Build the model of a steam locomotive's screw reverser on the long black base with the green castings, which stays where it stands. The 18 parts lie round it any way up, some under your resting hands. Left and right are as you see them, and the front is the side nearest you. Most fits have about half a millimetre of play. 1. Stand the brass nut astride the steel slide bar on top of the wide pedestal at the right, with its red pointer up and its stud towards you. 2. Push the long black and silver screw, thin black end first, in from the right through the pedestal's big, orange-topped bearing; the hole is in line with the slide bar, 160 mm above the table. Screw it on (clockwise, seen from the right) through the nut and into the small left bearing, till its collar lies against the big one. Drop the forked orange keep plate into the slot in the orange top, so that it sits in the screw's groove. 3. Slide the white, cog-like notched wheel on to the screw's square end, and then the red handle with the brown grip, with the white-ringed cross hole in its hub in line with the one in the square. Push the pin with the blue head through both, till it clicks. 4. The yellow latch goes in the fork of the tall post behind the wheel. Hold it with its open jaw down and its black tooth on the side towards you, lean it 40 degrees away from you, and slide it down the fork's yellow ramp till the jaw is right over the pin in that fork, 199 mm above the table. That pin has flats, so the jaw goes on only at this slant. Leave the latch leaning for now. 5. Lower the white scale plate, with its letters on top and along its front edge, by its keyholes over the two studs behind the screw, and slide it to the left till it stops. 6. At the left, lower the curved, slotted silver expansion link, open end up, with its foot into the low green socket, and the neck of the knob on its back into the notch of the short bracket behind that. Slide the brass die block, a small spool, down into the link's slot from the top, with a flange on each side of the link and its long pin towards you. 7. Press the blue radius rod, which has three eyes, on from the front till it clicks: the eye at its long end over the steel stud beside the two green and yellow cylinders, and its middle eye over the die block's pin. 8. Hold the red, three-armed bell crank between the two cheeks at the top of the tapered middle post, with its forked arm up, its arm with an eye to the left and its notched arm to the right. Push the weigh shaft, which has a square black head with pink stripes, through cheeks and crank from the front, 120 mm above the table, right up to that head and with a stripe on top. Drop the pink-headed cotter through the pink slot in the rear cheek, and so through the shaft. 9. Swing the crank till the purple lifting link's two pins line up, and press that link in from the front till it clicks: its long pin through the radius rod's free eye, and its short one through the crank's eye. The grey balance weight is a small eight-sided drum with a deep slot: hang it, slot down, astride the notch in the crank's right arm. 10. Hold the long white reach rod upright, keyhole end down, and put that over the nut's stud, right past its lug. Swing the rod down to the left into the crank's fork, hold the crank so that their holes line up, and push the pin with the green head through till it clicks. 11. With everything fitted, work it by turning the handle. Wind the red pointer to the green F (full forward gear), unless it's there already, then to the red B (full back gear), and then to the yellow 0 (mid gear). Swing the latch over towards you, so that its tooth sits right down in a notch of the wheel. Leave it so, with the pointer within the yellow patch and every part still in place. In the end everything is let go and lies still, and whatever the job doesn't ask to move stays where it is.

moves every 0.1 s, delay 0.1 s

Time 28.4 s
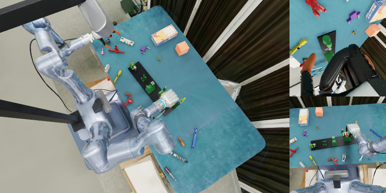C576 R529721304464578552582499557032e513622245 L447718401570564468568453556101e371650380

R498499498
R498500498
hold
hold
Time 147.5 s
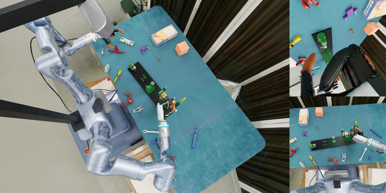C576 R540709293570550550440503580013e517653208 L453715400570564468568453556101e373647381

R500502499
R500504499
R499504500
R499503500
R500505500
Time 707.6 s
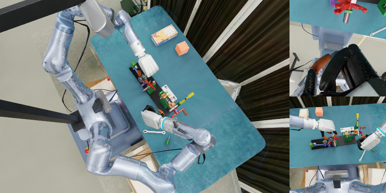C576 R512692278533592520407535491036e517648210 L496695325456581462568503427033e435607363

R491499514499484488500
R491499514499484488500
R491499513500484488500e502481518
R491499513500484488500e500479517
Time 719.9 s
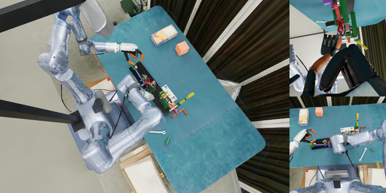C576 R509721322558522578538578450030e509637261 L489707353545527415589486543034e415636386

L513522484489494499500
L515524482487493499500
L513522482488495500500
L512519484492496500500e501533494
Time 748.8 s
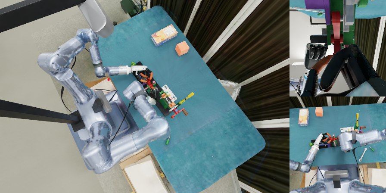C576 R514723315565522572527582450030e514638253 L505726332558503418582499558020e425671377

hold
R499501500
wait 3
R496505504
R496506506
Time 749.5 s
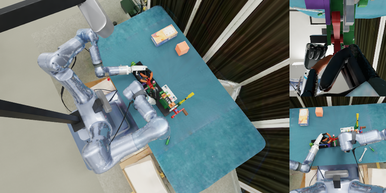C576 R513723315565522572527582450030e514638253 L505726332558503418582499558020e425671377

R497504504
R498503502
R498503503
R497503503
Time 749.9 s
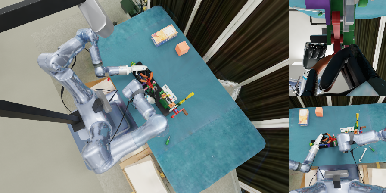C576 R513725317565522572527582450030e513639255 L505726332558503418582499558020e425671377

R498501502
R499500501
hold
R499500500
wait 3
R498501502
R498502503
R498502502
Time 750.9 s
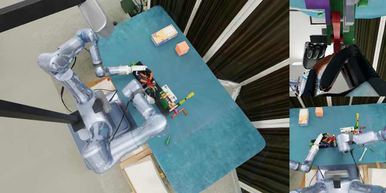C576 R512725317566522572527582450030e513640256 L505726332558503418582499558020e425671377

R500500500
hold
hold
hold
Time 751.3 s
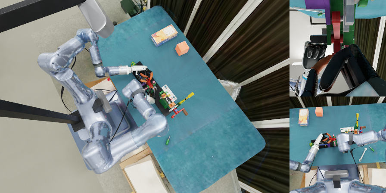C576 R512725317565523572527582450030e513640255 L505726332558503418582499558020e425671377

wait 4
R499501501501500501490
R499502502502499503490
R498503503502498504490
R498502502502499504490
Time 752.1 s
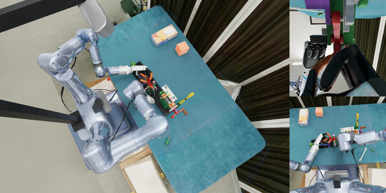C576 R512726318564523574526584452030e514640254 L505726332558503418582499558020e425671377

R499502502
R499502501
R499503502
R499503502
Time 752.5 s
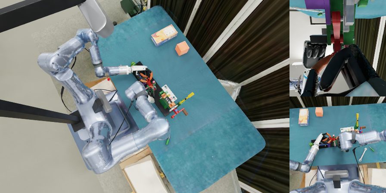C576 R511726319562524575524585453030e514641253 L505726332558503418582499558020e425671377

R499502501
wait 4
R501501498
R502502497
R502503497
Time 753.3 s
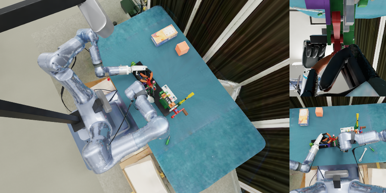C576 R511727319562524575524585453030e514642253 L505726332558503418582499558020e425671377

R502504497
R502504498
R501504498
R501504499
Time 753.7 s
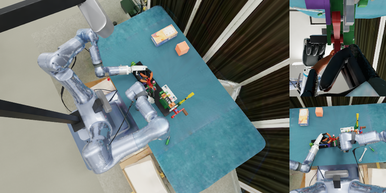C576 R511728318563524574524585453030e514642253 L505726332558503418582499558020e425671377

R502504498
R501502498
R501501499
R501500499
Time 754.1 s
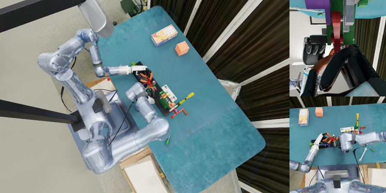C576 R512729318562523575524585453030e515643252 L505726332558503418582499558020e425671377

R501500498
R501500498
R502500498
R502500497
R502500498
R502501498
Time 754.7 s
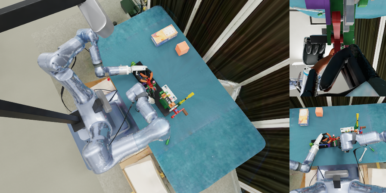C576 R512729318562523575524585454030e515643252 L505726332558503418582499558020e425671377

R501501498
R502501499
R502502499
R502501498
R502501498
R501501498
R501501499
R501501499
R500500500
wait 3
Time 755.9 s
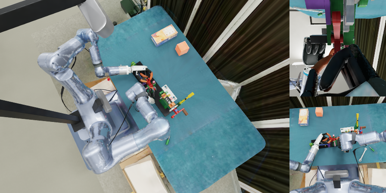C576 R512729318562524575524585453030e515643252 L505726332558503418582499558020e425671377

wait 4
R500500500500500500514
R500500500500500500513
R500500500500500500511
hold
hold
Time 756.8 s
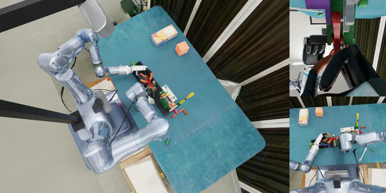C576 R512729318562524574523585453033e515643252 L505726332558503418582499558020e425671377

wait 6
L500500500500500500514
L500500500500500500513
L500500500500500500509
hold
hold
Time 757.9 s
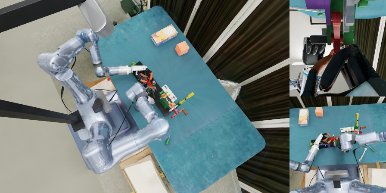C576 R512729318562524574523585453033e515643252 L505726332558503418582499558022e424670378

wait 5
R489501496 L493499509
R478502491500500501500 L486498519
R480504489499502505500 L482490524
R490505489499506507500 L482481523
R495504488499509508500 L482478522
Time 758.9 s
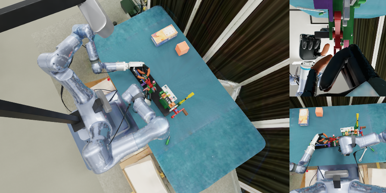C576 R506730314564526572518586452033e515643252 L500723339558503418582500558022e420665381

R497504489499509509500 L483477521e477471513
R499504491499509509500 L484475520e476469512
R501503491499509509500 L484473520
R500502494500506506500 L489482513
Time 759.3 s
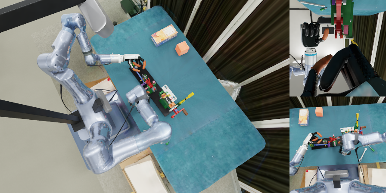C576 R505732310569535563502586450033e516645248 L493713347558503418582500558022e412653386

R501502494500506506496 L489483513
R500503493500508508500 L486477516
R501504491500510509500 L484474520
R500503494500506506500 L489483513
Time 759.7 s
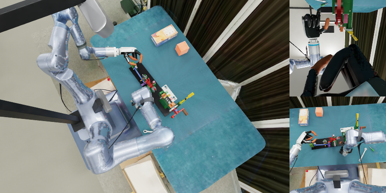C576 R506733307571542556488586450033e517646244 L488704353558502419582500558022e407642388

R500502494500506506500 L488483513
R500502493500508507500 L485478515
R501503491500510508500 L484474520
R501502495500507506500 L489483513
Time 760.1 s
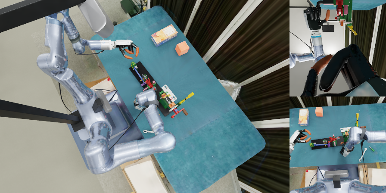C576 R506734304572549548475584452033e519647240 L483696360558502419581500558022e401630386

R501502495500506506494 L489484513e485478492
R500503493500508507494 L485478515e482472488
R501504491500510508500 L483474520
R500502494500507506500 L489484513
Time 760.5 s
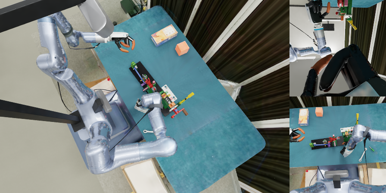C576 R506735301572556540462581455028e519649236 L477687366558501419581500558023e395619382

R501502494500507506500 L489484513
R500503493501508507500 L486477515
R501503491501510508500 L483475520
R500502495500507505500 L489484513
